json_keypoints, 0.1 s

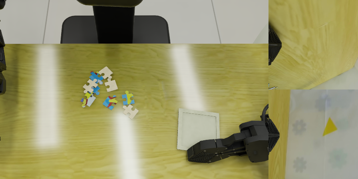R 373 -247 127, 96 10 -27, 11 -99 0, 0. L 363 194 17, 10 -88 -47, -43 -47 77, 0. Camera 450 20 612, -40 5 -91, 3 100 5
{"right": {"points": [258.6, -259.5, 159.5, 372.3, -237.0, 127.0, 374.5, -256.9, 127.0]}, "left": {"points": [350.2, 299.2, 73.2, 358.4, 189.3, 24.5, 367.0, 198.6, 9.1]}}

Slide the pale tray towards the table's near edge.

{"right": {"points": [258.6, -259.5, 159.6, 372.3, -236.8, 127.1, 374.6, -256.7, 127.2]}, "left": {"points": [299.7, 309.3, 71.5, 318.4, 200.8, 22.8, 326.1, 210.9, 7.3]}}
